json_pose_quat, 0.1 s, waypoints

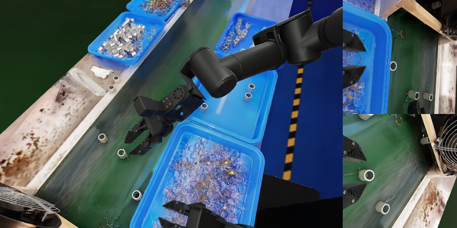R 480 -16 45, 54 55 -64, 71 -70 0, 39. L 303 125 39, 77 1 -64, 1 -100 0, 27. Camera 282 142 596, 18 -49 -85, -94 -34 0
{"right": {"position": [0.480, -0.016, 0.045], "rotation": [0.163, -0.835, -0.350, -0.392], "gripper": 0.039}, "left": {"position": [0.303, 0.125, 0.039], "rotation": [0.002, -0.905, -0.002, -0.425], "gripper": 0.027}}

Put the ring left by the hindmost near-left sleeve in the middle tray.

{"right": {"position": [0.482, -0.013, 0.042], "rotation": [0.165, -0.835, -0.350, -0.392], "gripper": 0.040}, "left": {"position": [0.303, 0.126, 0.039], "rotation": [0.002, -0.905, -0.003, -0.426], "gripper": 0.041}}
